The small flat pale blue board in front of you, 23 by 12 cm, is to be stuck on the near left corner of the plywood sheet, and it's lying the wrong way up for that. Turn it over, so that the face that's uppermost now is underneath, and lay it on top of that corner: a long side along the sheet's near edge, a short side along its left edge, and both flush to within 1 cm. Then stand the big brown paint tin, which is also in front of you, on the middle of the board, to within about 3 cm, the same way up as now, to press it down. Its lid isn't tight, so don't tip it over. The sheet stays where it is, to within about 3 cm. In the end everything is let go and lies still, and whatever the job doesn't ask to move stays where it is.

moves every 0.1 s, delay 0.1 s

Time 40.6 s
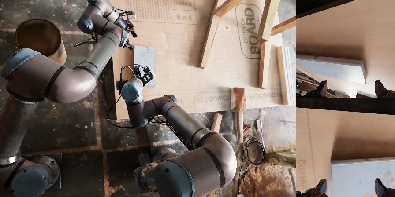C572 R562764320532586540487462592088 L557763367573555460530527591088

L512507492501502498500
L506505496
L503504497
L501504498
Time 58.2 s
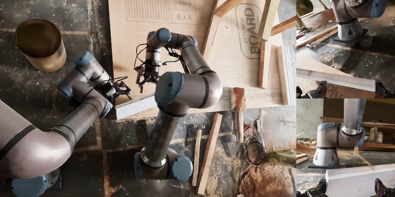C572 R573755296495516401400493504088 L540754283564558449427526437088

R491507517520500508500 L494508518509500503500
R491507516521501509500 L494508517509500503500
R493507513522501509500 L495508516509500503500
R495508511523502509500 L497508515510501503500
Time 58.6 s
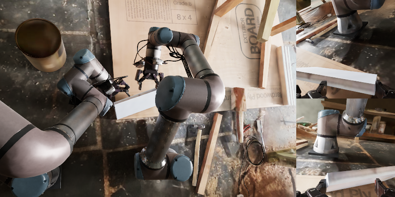C572 R571757300494532405401486502088 L538757287562563453426528439088

R496508509523503509500 L498508514510502503500
R497508508524503509500 L499508513510502503500
R500508505523505509500 L501508511510504503500
R503508502523506508500 L503508510510506503500
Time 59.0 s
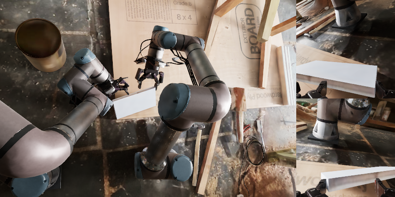C572 R571760303489549414402478500088 L537759290560568457424530442088

R505508500523507508500 L505508509510507502500
R506508498522508508500 L506508509509508502500
R508510495520509507500 L507510507508509502500
R508511493517510505500 L508511506507509502500
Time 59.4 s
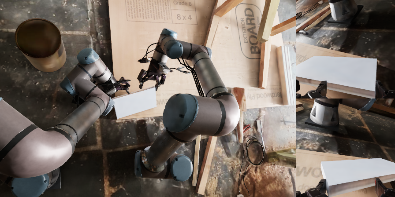C572 R572762303481564425404472500088 L538761292556573459420532449088

R507510493513508504500 L508510504506508501500
R507511492511508503500 L508510503505508501500
R507510492509508503500 L508510503504508500500
R507510492509508503500 L508510502504508500500
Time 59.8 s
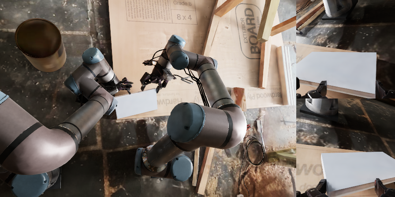C572 R574765301474572435405469503088 L540764293552575459417533456088

R505508494507506502500 L507508502503506500500
R505507494505506502500 L506507501502505500500
R504507494504505501500 L506507501502505500500
R504507494503505501500 L506506500502505500500
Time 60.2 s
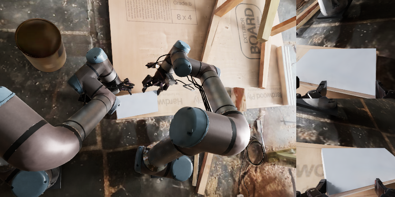C572 R576767300470575441406467506088 L541767293549576458414534461088

R504507493503505501500 L506506500501505500500
R503506494502505501500 L506506500501504500500
R503506494502505501500 L505505500501504500500
R502505495502504501500 L505504500501503500500
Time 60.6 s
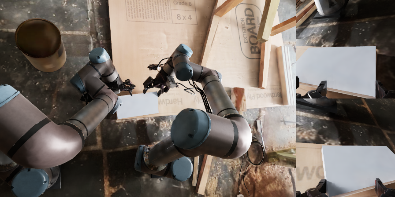C572 R577769298467576444406466509088 L542768293547577457413534465088

R502505495502504501500 L505504500501503499500
R502504496501503500500 L505503500501503499500
R501504496501503500500 L504503500501503499500
R501503496 L504502500
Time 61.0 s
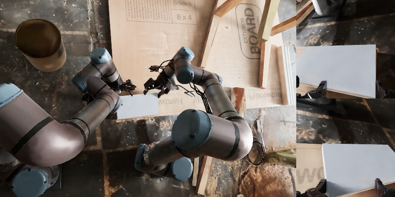C572 R578770297466577446407466511088 L543770293546577456412534467088

R501503497 L504502500
R500503497500502500500 L503502500
R500503498 L503502501501502500500
R500503498500502501500 L503502501
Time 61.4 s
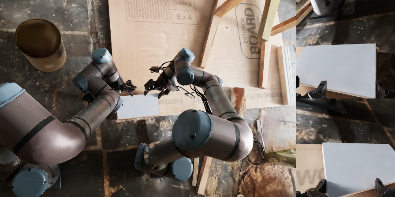C572 R579771296465577447407466512088 L543771293546577456411534469088

R500503498 L503502501
R500503498500502501500 L503502500
R500503498 L503502500
R500503498500502500500 L503502500500501499500
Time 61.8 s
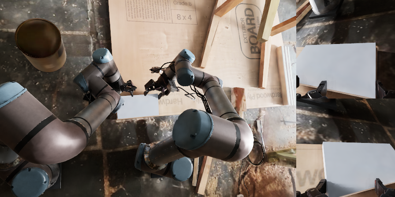C572 R579772296464577448407466513088 L543771293545578456411534470088

R500503498 L503502500
R500503498 L503502500
R499503498 L503502500500501499500
R499502498 L502501501
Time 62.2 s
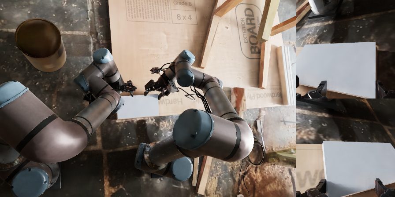C572 R579772296464577448407466513088 L544772293545577455411534471088

R499501499 L502500501
L502499501
L502498501
L502498501
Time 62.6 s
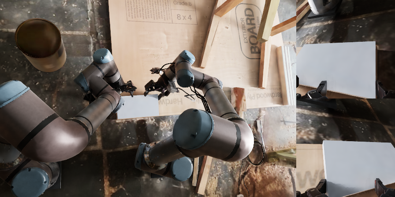C572 R579773296464578448407466514088 L544773293545577455411535471088

L502498501
L502498501
L502498501
L502498501
L502498501
L502498501
L502498501
L502498501
R499500499 L501498501
R499500499 L501499501
R502500499 L498499500
R505500500 L495499500
R509498500 L491497500
R512496501 L487495499
R513492501505501501500 L487490499506500501500
R512487501511501501500 L488485499511500501500
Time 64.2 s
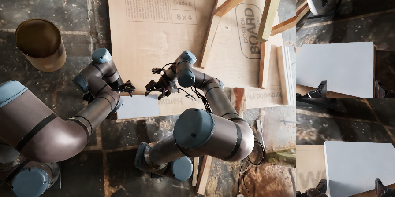C572 R581772295464577448407466514088 L542773292545577455411535471088

R510482500517501501500 L490482499517500502500
R508480500521501502500 L493479499521500502500
R506479499523500502500 L495478499523500502500
R505478499525500502500 L496477499524500502500
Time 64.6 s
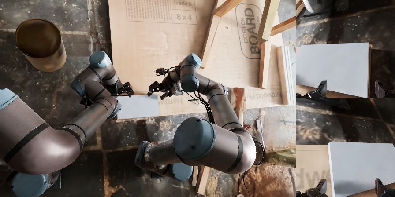C572 R583769296462582458408463511088 L540769292543583464410537476088

R504478499525500502500 L497476499525500502500
R504478499525500502500 L497476499525500502500
R504478499525500502500 L497476499526500501500
R504478499525500502500 L496476499526500501500
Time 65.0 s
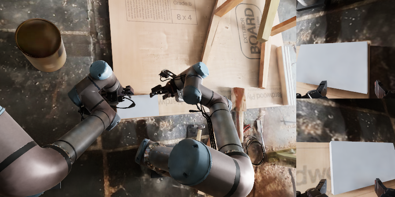C572 R584763295461589475408460503088 L539764292542589482409539484088

R503478499522500501500 L496476499522500501500
R503478499518500501500 L496476499518499501500
R502484500512500501500 L497482499512499500500
R502489500507500500500 L498487499507499500500
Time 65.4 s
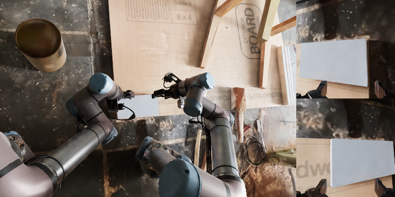C572 R585758295460591492409459495088 L538759291541591499409540491088

R501494500504501500500 L499492500504500500500
R501497500 L499496500
L500497500
hold
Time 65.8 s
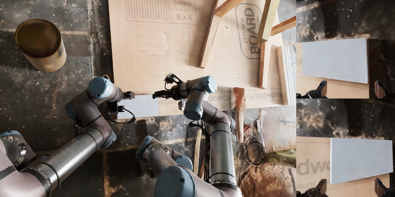C572 R585756295460591496409460493088 L538756291541591503409541493088

hold
hold
hold
hold
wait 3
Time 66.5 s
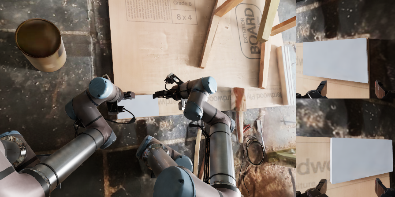C572 R586756295460591497409460494088 L538756291541591503409541493088

hold
L496499503
L487494509501500498500
L472487519502499497500
L454478529503499494500
L434469538505499493500
L415460544507499491500
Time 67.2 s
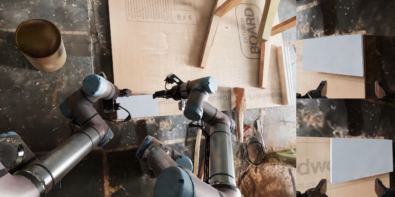C572 R586756295460591497409460494088 L532753295543590505410543494088

L398453546510499489500
L383447543513498489500
L407458531511498491500
L399455525513498491500
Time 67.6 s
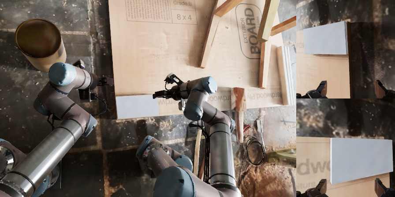C572 R586756295460591497409460494088 L510743306550586511414551496088

L393452517516498492500
L382447511519497492500
L405457505516497494500
L403456498518497495500
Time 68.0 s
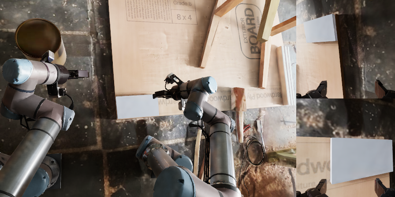C572 R586756295460591497409460494088 L484731311556580523418557501088

L405456491519496497500
L403454485521496498500
L406455480521496500500
L417459477520496501500
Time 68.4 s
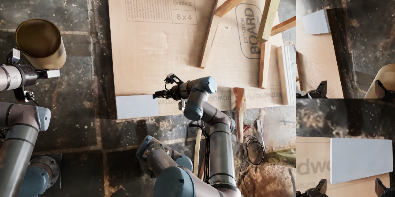C572 R586756295460591497409460494088 L461720310557573536420559508088

L432466477517496501500
L451475481513497501500
L469484487508498501500
L482491492505499501500
